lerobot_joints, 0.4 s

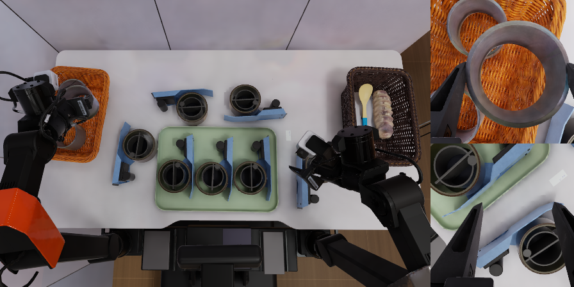R joints 19 83 -81 58 16 -28, 241 -202 187, 34 41 -85, 77 -64 0, 57. L joints 8 97 -79 27 2 -3, 403 394 161, 64 13 -76, 20 -98 0, 82. Camera 145 4 847, 20 1 -98, 1 -100 -1
{"right_j1.pos": 18.8, "right_j2.pos": 82.9, "right_j3.pos": -81.0, "right_j4.pos": 58.2, "right_j5.pos": 16.2, "right_j6.pos": -28.4, "right_grip.pos": 61, "left_j1.pos": 8.1, "left_j2.pos": 96.8, "left_j3.pos": -79.1, "left_j4.pos": 27.4, "left_j5.pos": 2.4, "left_j6.pos": -3.1, "left_grip.pos": 88}

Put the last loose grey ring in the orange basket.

{"right_j1.pos": 18.8, "right_j2.pos": 82.9, "right_j3.pos": -81.0, "right_j4.pos": 58.2, "right_j5.pos": 16.2, "right_j6.pos": -28.4, "right_grip.pos": 62, "left_j1.pos": 10.4, "left_j2.pos": 95.0, "left_j3.pos": -76.3, "left_j4.pos": 26.0, "left_j5.pos": 1.0, "left_j6.pos": -1.5, "left_grip.pos": 44}
